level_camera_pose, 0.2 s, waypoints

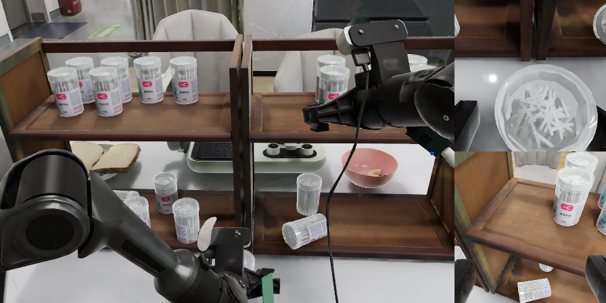R 155 250 542, -24 44 86, 96 -1 27, 83. L -5 558 533, 10 58 81, 99 0 -12, 70. Camera 604, -2 50 86, 100 3 0
R539563386476544586596499527083 L499640383510558581599500488070

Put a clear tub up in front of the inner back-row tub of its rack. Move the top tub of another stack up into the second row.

R539562386475544586596499528084 L501639384514557581599500483070
